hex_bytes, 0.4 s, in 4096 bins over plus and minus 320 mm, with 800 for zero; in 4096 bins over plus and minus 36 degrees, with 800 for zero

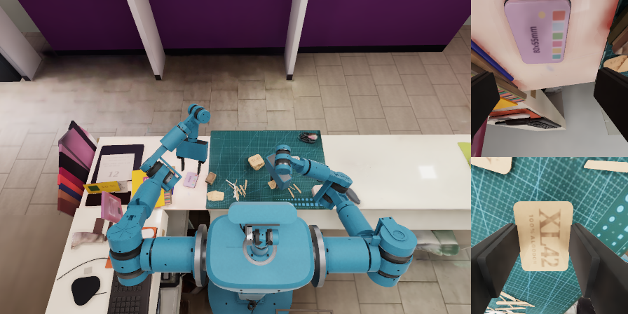R 159 1226 555, 0 100 0, 47 0 -88, 38. L -244 1198 612, -14 82 -55, 97 0 -25, 72. Camera 1284, -2 87 49, 100 3 0

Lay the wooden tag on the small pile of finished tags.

9FE6E98B27FC803803812800800800800800800000
